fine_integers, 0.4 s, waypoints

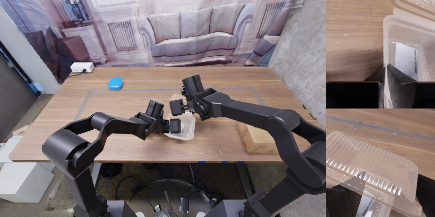R 419 -88 144, 73 3 -68, 15 -98 12, 60. L 373 18 34, 54 -42 -73, -23 -91 36, 0. Camera -64 31 633, 68 0 -73, -1 -100 -1
41893,-8756,14394,28173,2925,12379,6014,37299,1780,3355,25811,-1487,8389,47

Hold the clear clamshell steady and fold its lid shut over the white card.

39925,-8967,17221,28541,2646,12262,6006,37280,1720,3358,25825,-1491,8321,2684
